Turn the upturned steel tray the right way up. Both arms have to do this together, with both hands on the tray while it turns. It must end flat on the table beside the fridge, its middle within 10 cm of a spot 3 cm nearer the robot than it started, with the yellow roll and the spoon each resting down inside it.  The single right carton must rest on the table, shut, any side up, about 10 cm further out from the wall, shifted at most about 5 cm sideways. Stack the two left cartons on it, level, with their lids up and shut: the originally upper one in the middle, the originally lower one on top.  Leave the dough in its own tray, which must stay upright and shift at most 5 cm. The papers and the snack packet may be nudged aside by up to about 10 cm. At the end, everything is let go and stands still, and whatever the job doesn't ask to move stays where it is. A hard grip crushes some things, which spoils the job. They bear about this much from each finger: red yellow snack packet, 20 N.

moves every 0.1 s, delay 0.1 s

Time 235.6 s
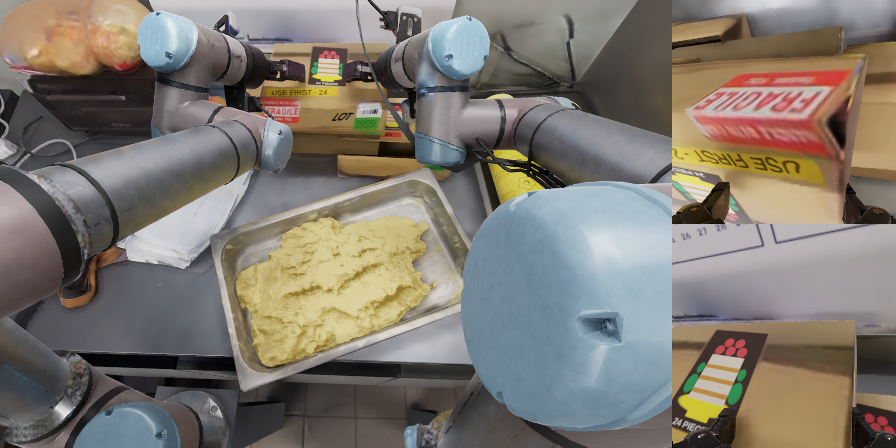C564 R515638403466571562594528519088 L473637405540571558408528529086

R516498497 L522499497
R517498497 L523499497
R518498497 L523499497
R519498497 L525499497
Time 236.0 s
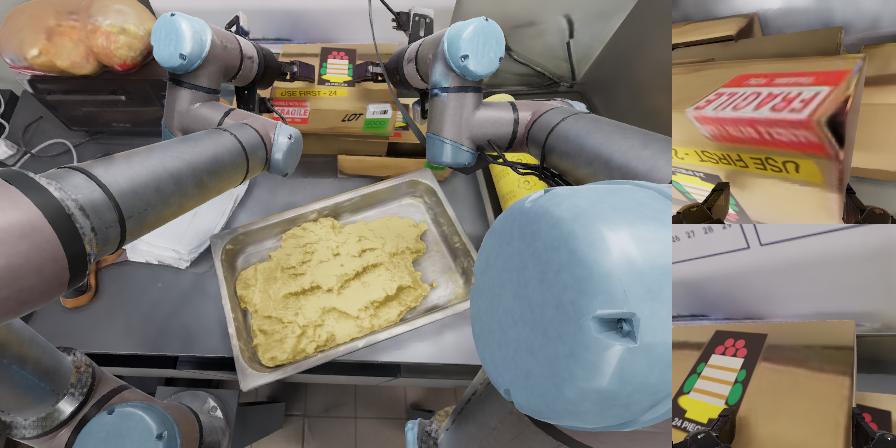C564 R519638402466571562594528519088 L478637404540571558408528529086

R521498496 L527500497
R516498497 L522500498
R517498497 L523500498
R518498497 L523500498
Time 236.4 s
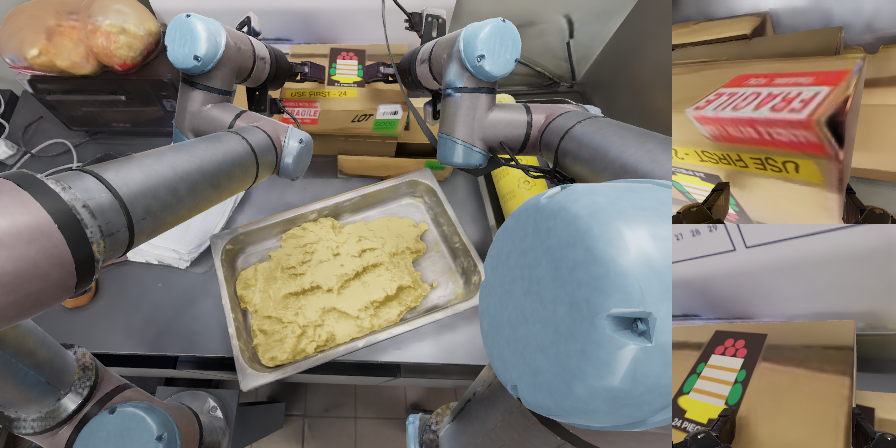C564 R524638402466571562594528519088 L483637404540571558408528529086

R514498497 L519499498
R515498497 L521499498
R517498497 L522499498
R513498498 L519500498
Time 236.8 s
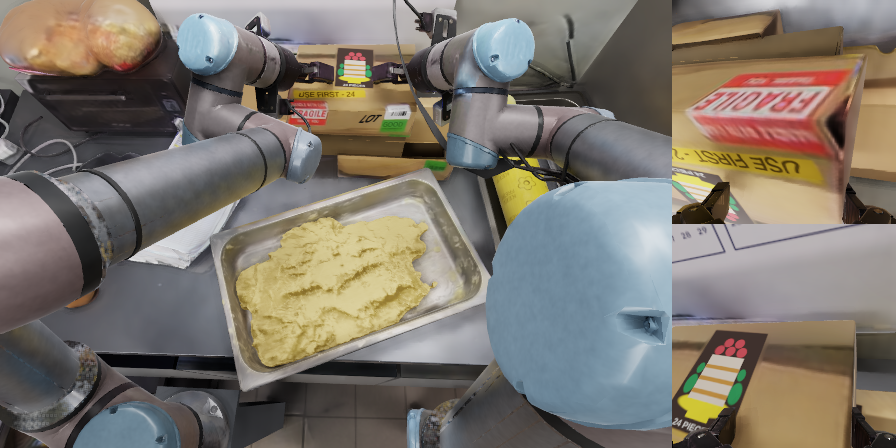C564 R529638401466571562594528519088 L487637403540571558408528529086

R515498497 L521500498
R516498497 L522500498
R519498497 L524500497
R521498497 L526500497
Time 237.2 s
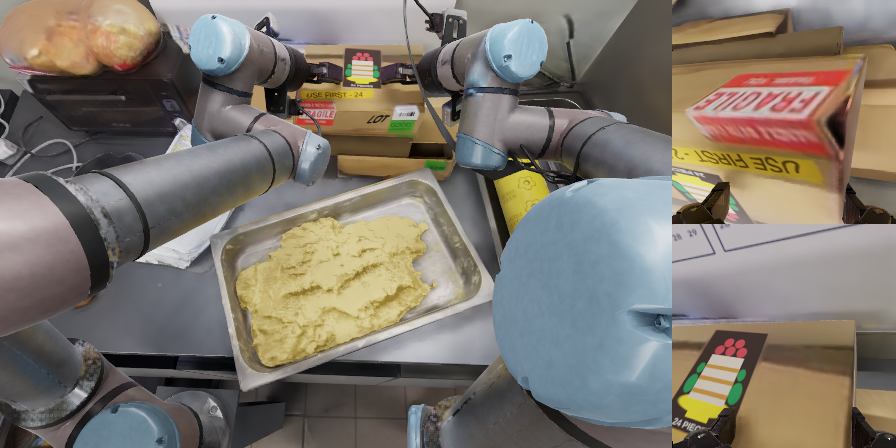C564 R533638401466571562594528519088 L491637403540571558408528529086

R516498497 L522500498
R517498497 L523500498
R518498497 L523500498
R514498497 L519500498
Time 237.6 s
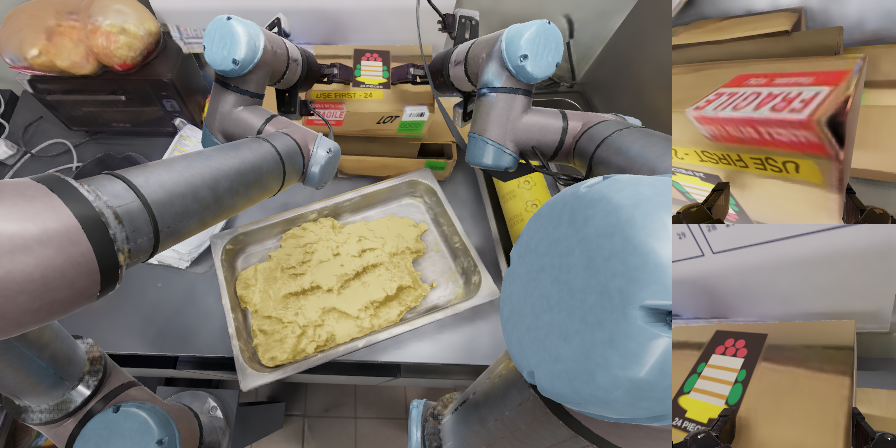C564 R538637400466571562594528519088 L496637402540571558408528529086

R515499497 L521500497
R516499497 L522500497
R513499498 L519500497
R515500497 L520502497
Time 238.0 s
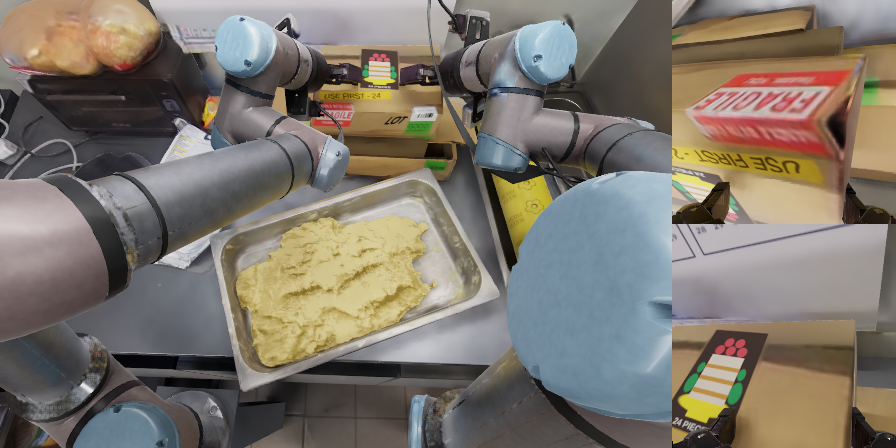C564 R542638400466571562594528519088 L500637402540571558408528529086

R516501497 L522503497
R513501498 L518503498
R514503498 L520505498
R515505498 L520507498
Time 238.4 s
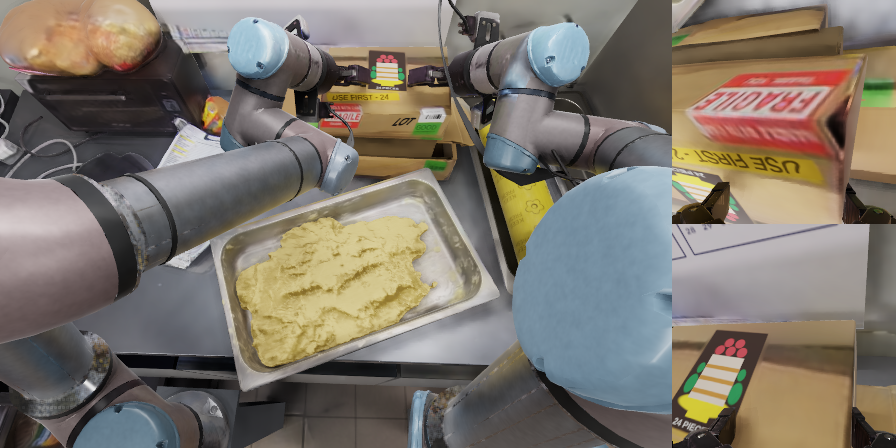C564 R546638399466571562594528519088 L504638401540571558408528529086

R512505498 L517506498
R512508498 L518509498
R512510498 L518511498
R509509499 L515509499
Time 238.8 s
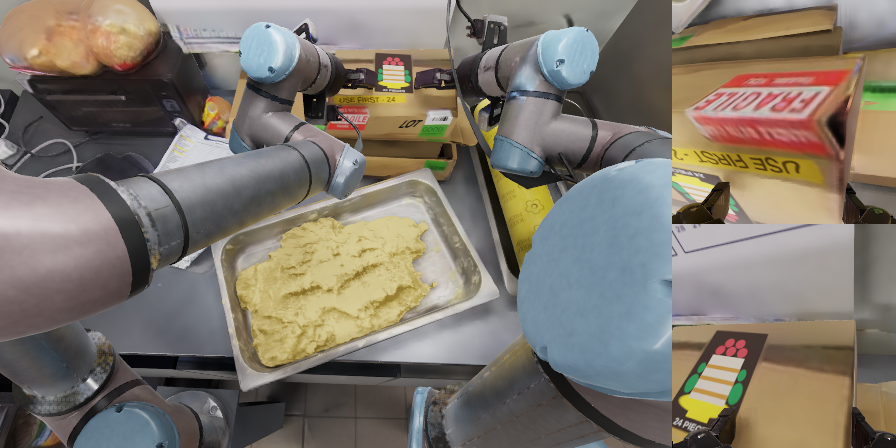C564 R549639399466571562594528519088 L507639401540571558408528529086

R509511499 L514511499
R508512499 L513512499
R507512499 L512512499
R506513499 L511513499
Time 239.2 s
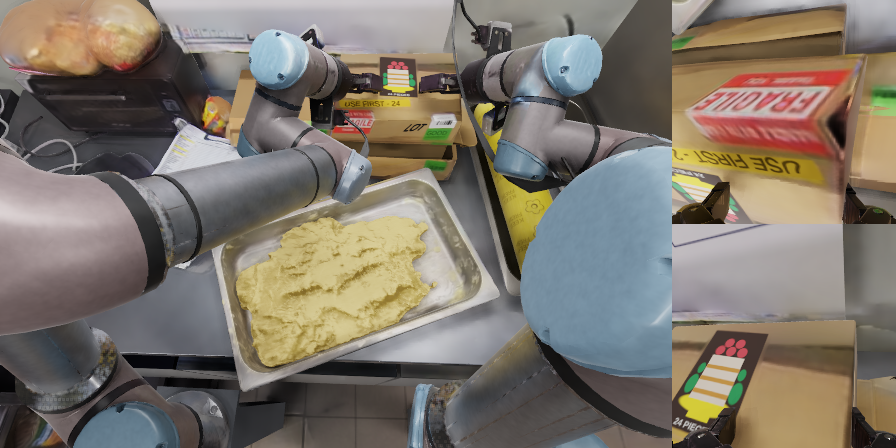C564 R552642399466571562594528519088 L510642401540571558408528529086

R505512499 L510513499
R504512499 L509513499
R503511499 L508513498
R502510499 L508512498
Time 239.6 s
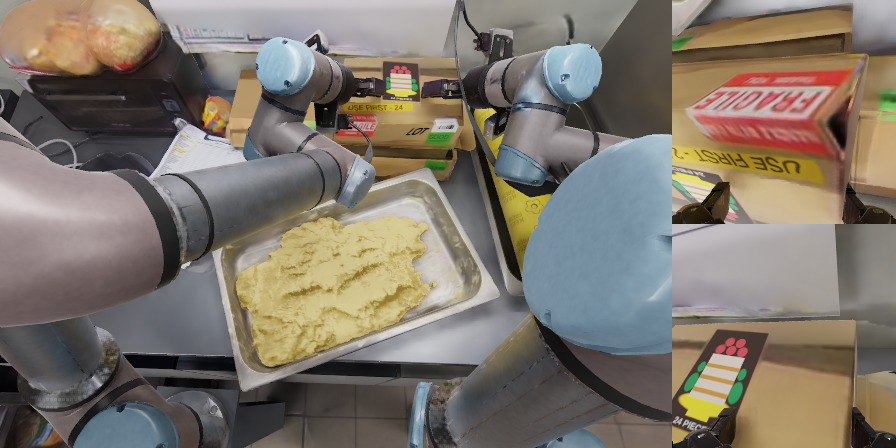C564 R554645399466571562594528519088 L512645401540571558408528529086

R502509499 L508511498
R502508499 L507510498
R501508500 L507509498
R501507500 L506509498
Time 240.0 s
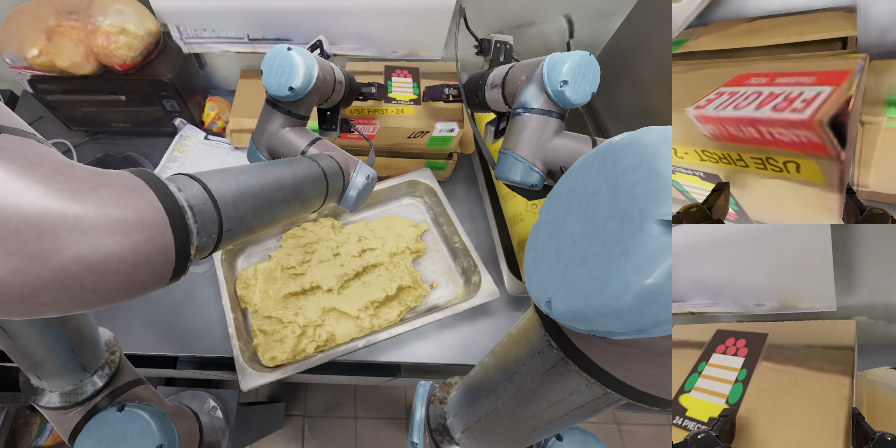C564 R555648399466571562594528519088 L513647401540571558408528529086

R501506500 L506508498
R501506500 L506507498
R500505499 L506507498
R500504499 L506506498
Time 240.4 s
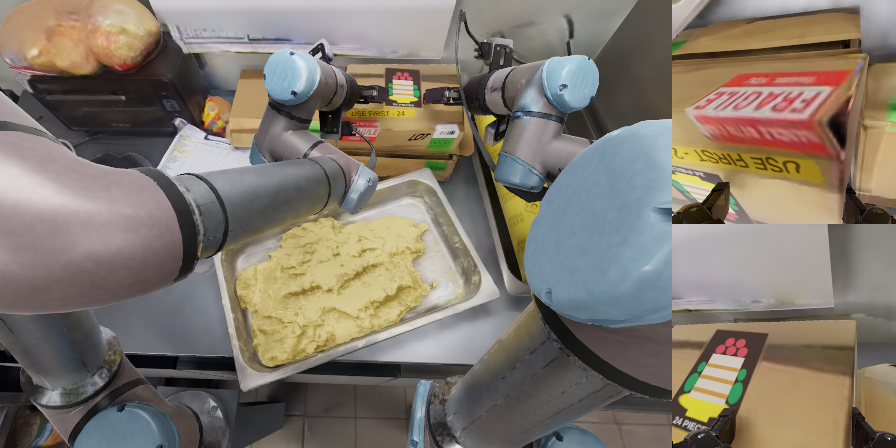C564 R555649399466571562594528519088 L513649401540571558408528529086

R500504499 L505506499
R500503499 L505505499
R499503500 L505505499
R500503500 L505505498
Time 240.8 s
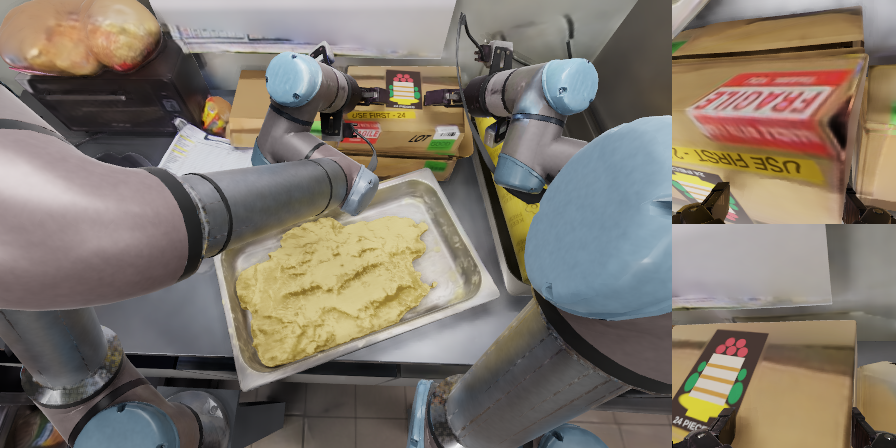C564 R556651399466571562594528519088 L514650401540571558408528529086

R500503500 L505505498
R500503500 L505505498
R499504499 L505505498
R499504499 L505505498
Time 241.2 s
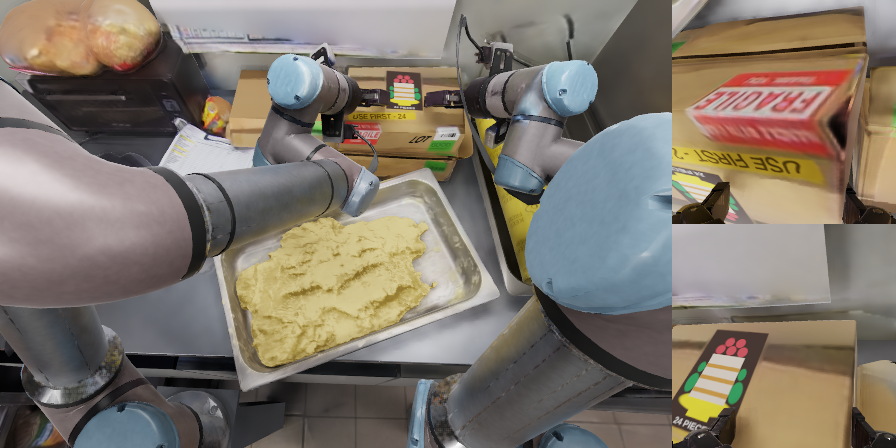C564 R556651399466571562594528519088 L514651401540571558408528529086

R499504499 L505505498
R499503499 L505504498
R499502500 L504503498
L504502498
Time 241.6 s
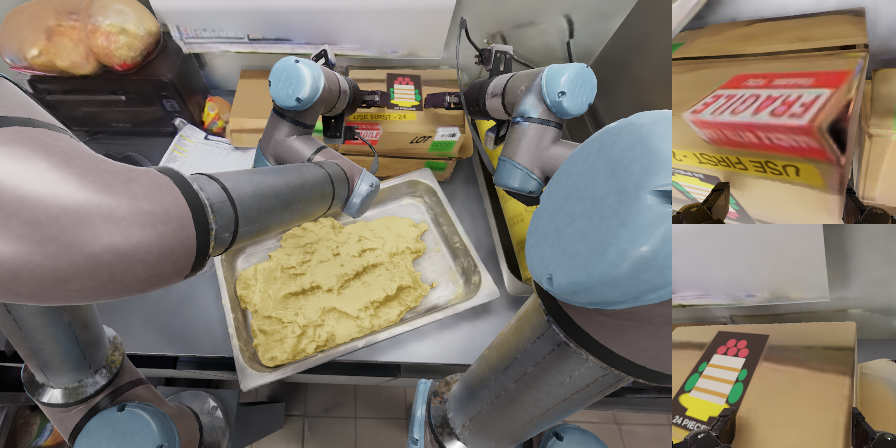C564 R557652399466571562594528519088 L515652401540571558408528529086

L504502498
L504501499
L504501499
L504501499
L504501499
L504501498
L504500498
L504500498
L504500499
L504500499
L504500499
R503500499 L499500499
R507500499 L495500499
R512497497 L490497497
R517495496 L485495495
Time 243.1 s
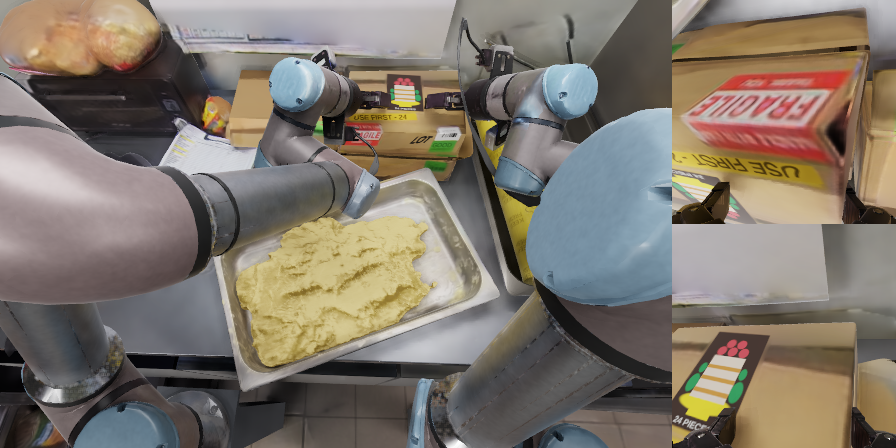C564 R557653399466571562594529520088 L515652401540571558409528529086

R521492495 L481492494
R522490494 L481490492
R522489493 L480489491
R522488492 L480488490
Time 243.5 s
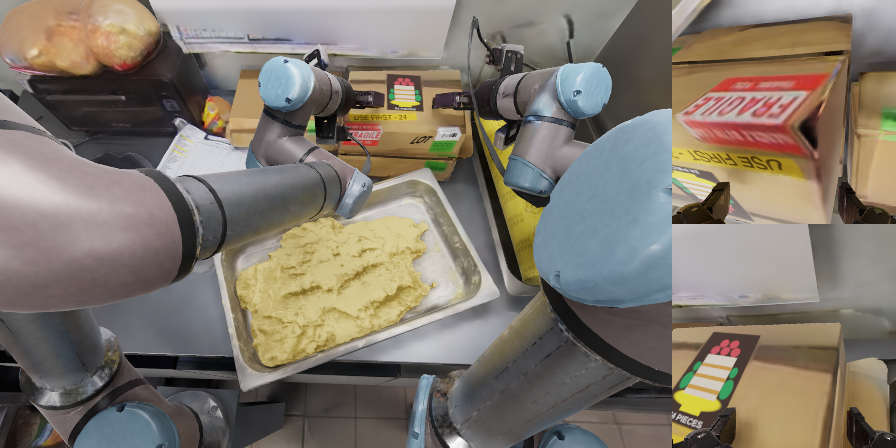C564 R561651398465571561594529520088 L511651400541571558409528529086

R521488490 L480489490499498498500
R520488489 L479490490498496497500
R519489487 L479494489497492495494
R518489485 L478498489496488492494
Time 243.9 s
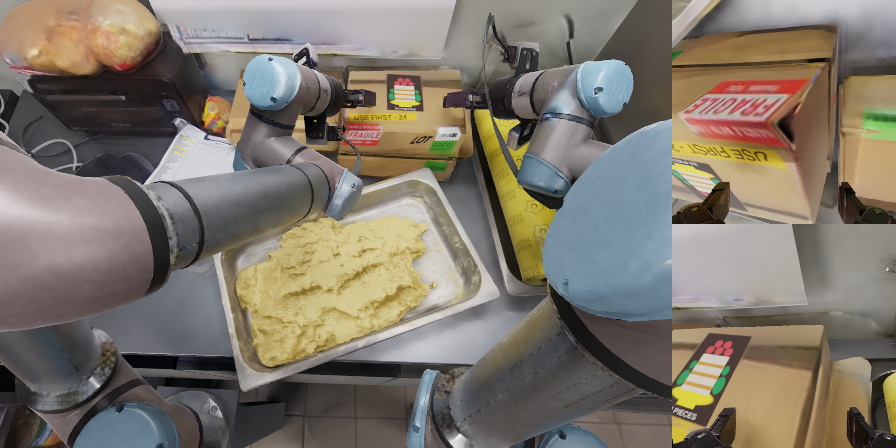C564 R566649395465571561594529520088 L506648397541571558409530528086

R517490483 L478503489495484490487
R516491482 L478505490495480488487
R515491480 L478508490495478486485
R514492480 L478509490495477486486
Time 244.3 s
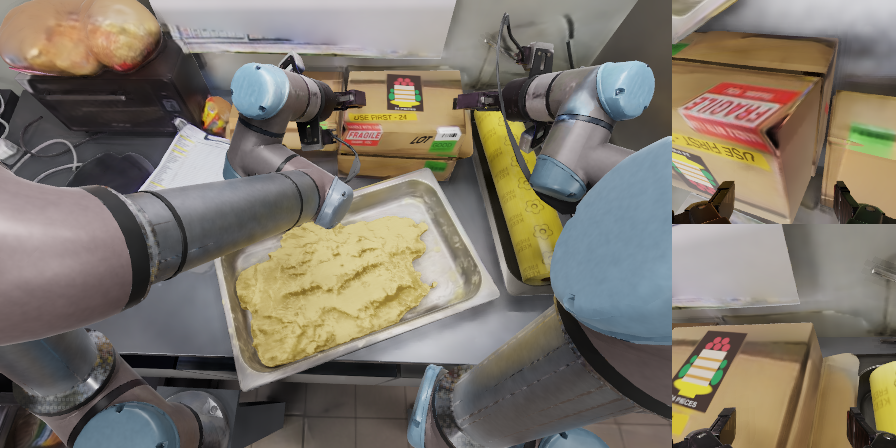C564 R570646392465571561594529520088 L501648395539570560409537515077

R513492479 L479510490494476485485
R512493479 L479510490494476485486
R512493478 L480510490494476485484
R512493478 L480510490494476485486
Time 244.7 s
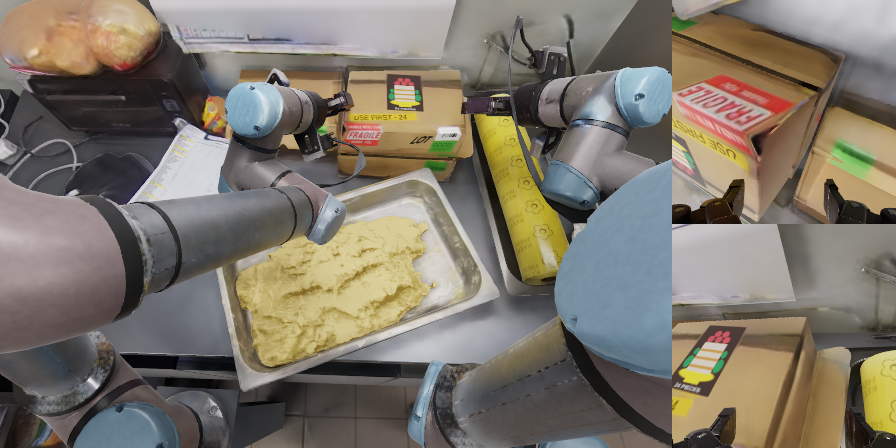C564 R573645387465571561594529520087 L496650392535568564413548496063

R512493478 L480510490494476485484
R512493478 L479510490494476485486
R513493479 L479510489494476485485
R513493479 L479510489494476485486
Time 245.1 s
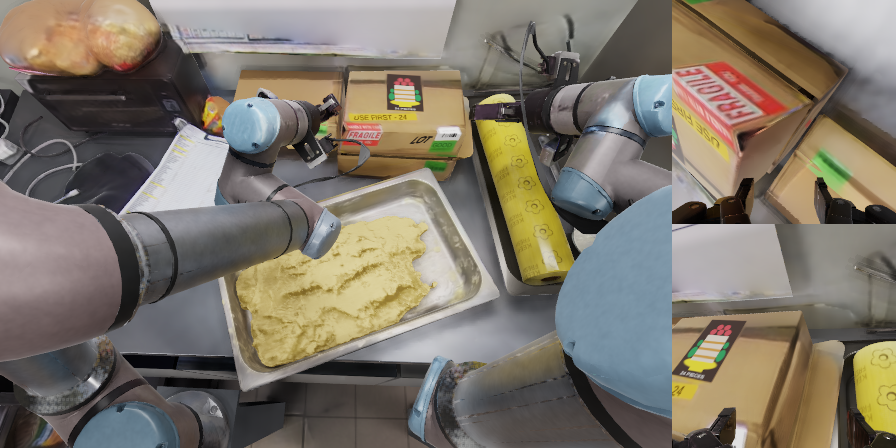C564 R576643382465571561594529520087 L491653390530568567422558476049

R513493479 L479510489494476485484
R512493478 L479510490495476485486
R512493478 L479510490495476485484
R512493478 L479510490495476485486
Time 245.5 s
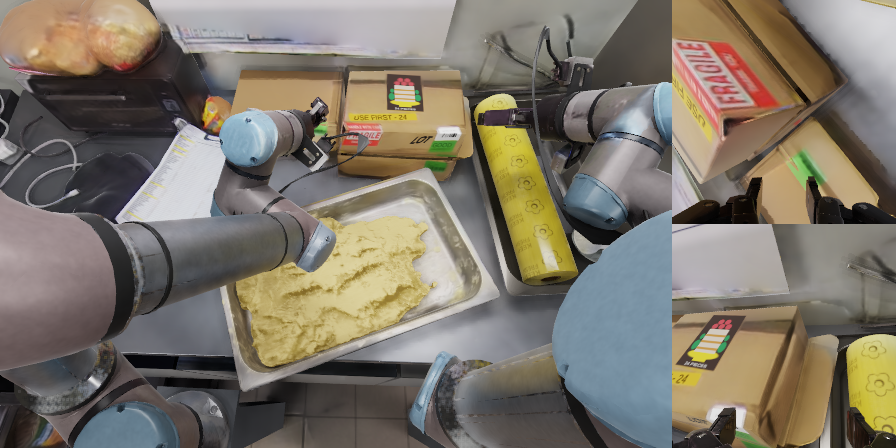C564 R579642377465571562594529520087 L486655388524568570437565459035

R512493478 L479510489494476484485
R512493479 L479510489494476484486
R512493479 L479510489494477484484
R512493479 L479510489494477485486
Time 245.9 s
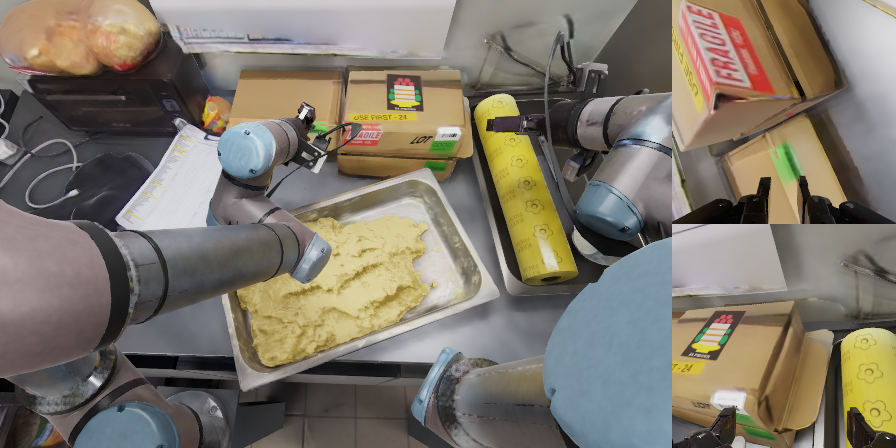C564 R581640372465571562594529520087 L481657385519568571455570445021

R512493478 L481512491495478486486
R512493478 L482514492495479487488
R512493478 L484517494496483489491
R512493478 L486520496496486491492
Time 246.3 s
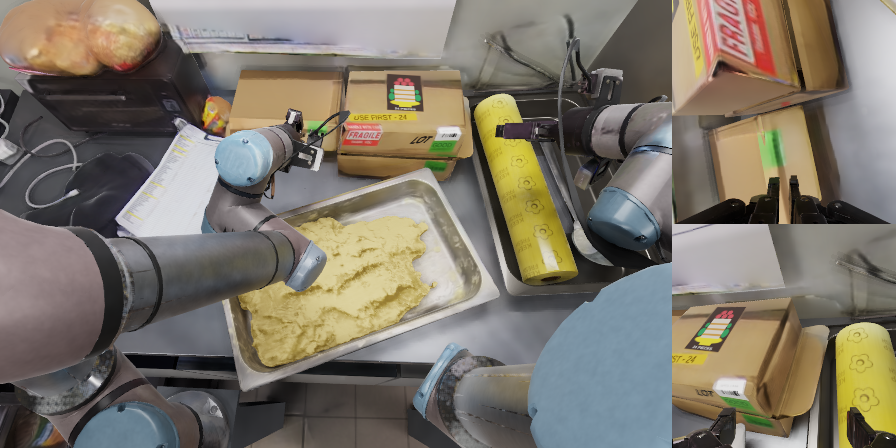C564 R584639366465571562594529520087 L476660383514569571475572435008

R512493478 L489523498497489494495
R512494479 L490524500498492495500
R509495484 L492525501498494497500
R507497489 L493525502499496498500
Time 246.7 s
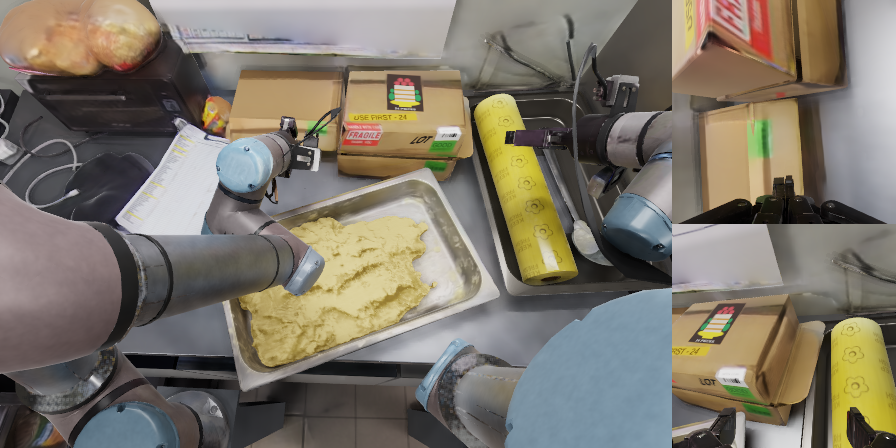C564 R587637361465571562594529520087 L474665383512570570486571431002

R504498493 L495520502
R502499496 L496519502
R501499498 L496518502
L496517502
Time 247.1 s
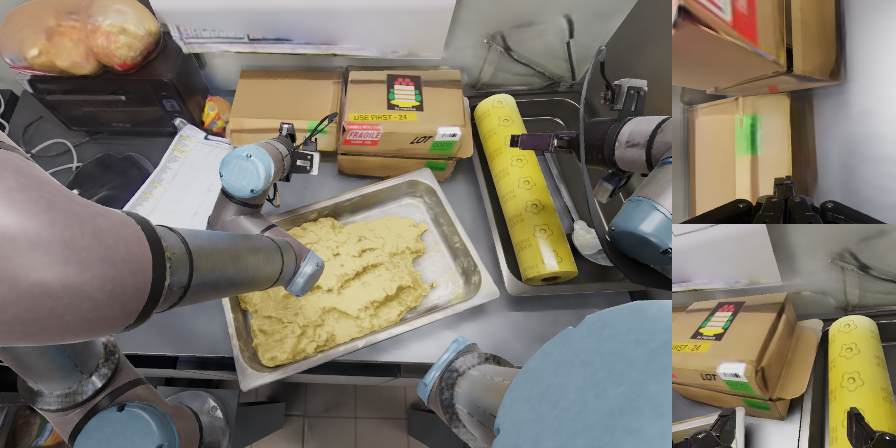C564 R588636359465571562594529520087 L473669383511570570489571431001

L497516502
L497516502
L498515502
L498514502
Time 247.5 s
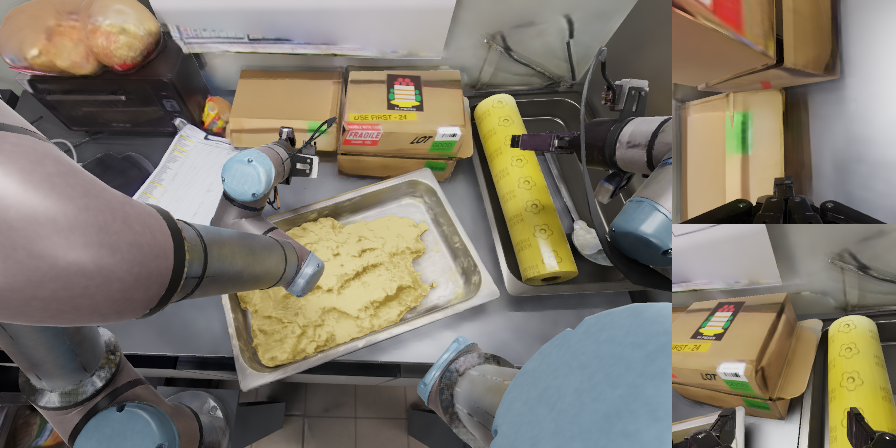C564 R588636359465571562594529520087 L472673384511570570489571431001

L498512502
L499511502
L499510502
L499509502
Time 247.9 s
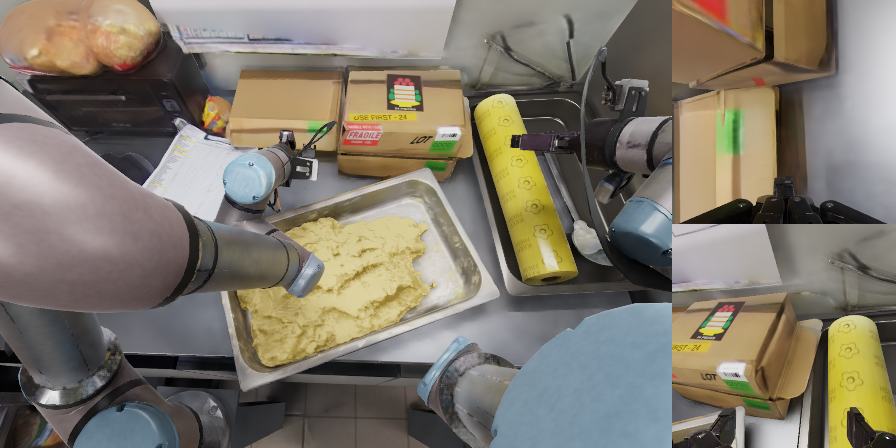C564 R588636359465571562594529520087 L472676384511570570489571430001

L499509501
L499508501
L499507501
L499506501
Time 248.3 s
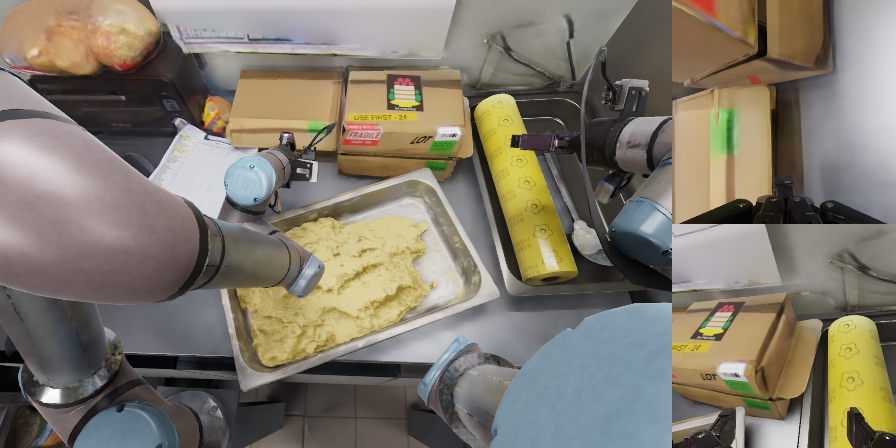C564 R588636359466571562594529520087 L471678384511570570489571430001

L499506501
L499505501
L499505501
L499505501
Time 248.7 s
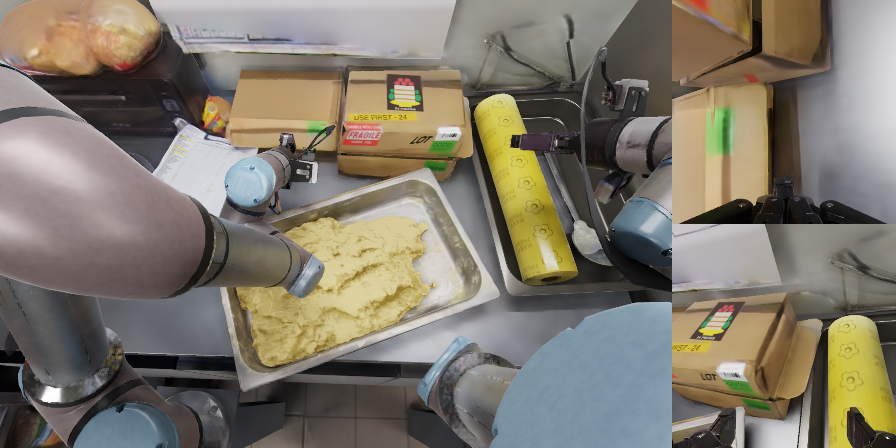C564 R588636359465571562594529520087 L471679385511570570489571430001

L499505501
L499505501
L500505501
L500505501
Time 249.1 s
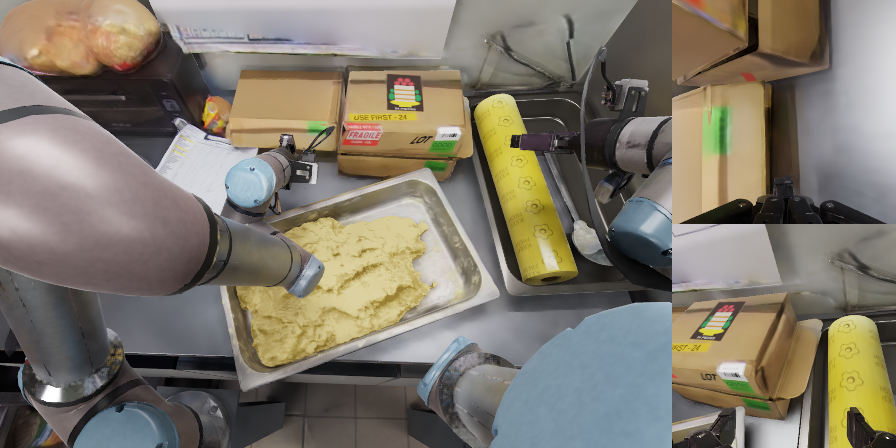C564 R588636359465571562594529520087 L471680385511570570489571430001

L500505501
L499505501
L499505501
L499504501
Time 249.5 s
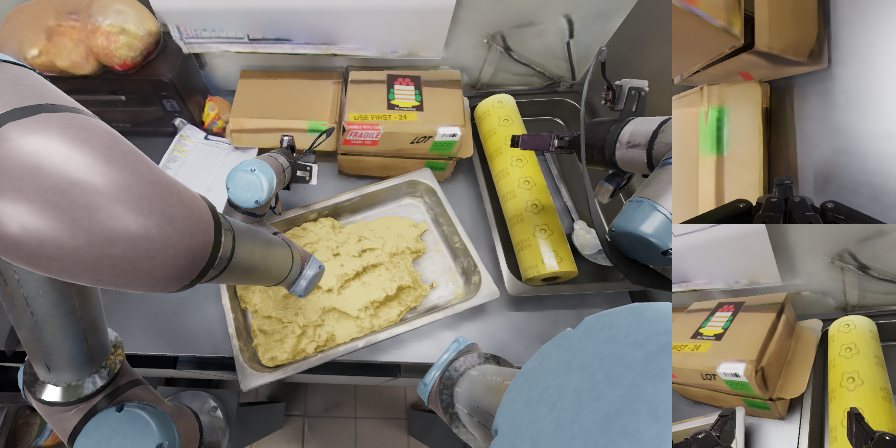C564 R588636359465571562594529520087 L471681385511570570489571430001

L500503501
L500502500
hold
hold
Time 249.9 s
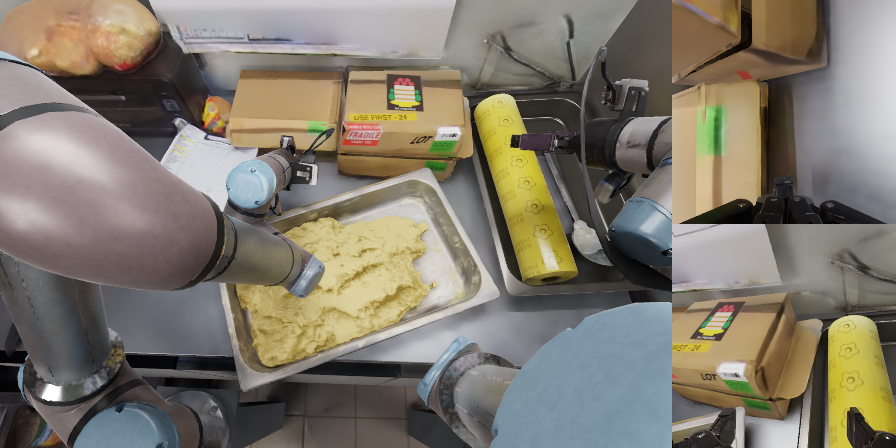C564 R588636359465571562594529520087 L471682385511570570489571430001

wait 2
L499505503
L498510506
L498510506
L498511510
L498511513
L499508516
